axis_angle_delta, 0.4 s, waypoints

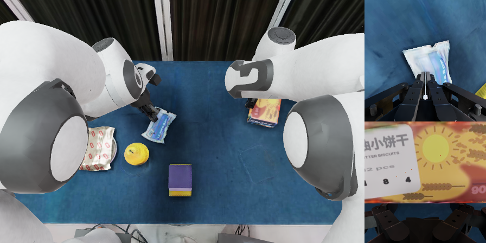R 567 -198 20, 0 -1 -100, -98 19 0, 85. L 443 145 33, -19 -33 -93, -46 -80 38, 1. Camera 112 12 865, 36 3 -93, 9 -100 0

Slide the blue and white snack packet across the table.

right position: 0.0 0.0 0.0; gripper: 8.5
left position: -1.8 -1.7 0.0; rotation: 0.72 -0.07 0.69 0.2; gripper: 0.0
